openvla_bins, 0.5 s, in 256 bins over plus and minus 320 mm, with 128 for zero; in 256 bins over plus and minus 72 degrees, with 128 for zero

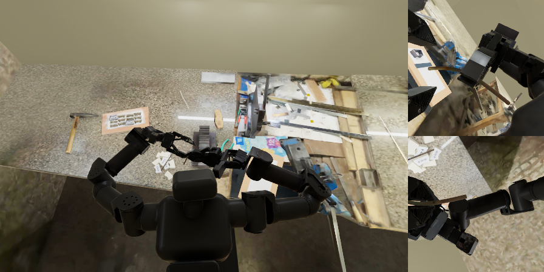R -73 93 1060, -92 -6 38, -12 -89 -43, 6. L -61 74 1124, 92 39 -8, -38 92 12, 61. Camera 1289, -2 -47 -88

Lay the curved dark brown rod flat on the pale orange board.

147 128 155 110 146 136 0 128 128 128 128 128 128 155
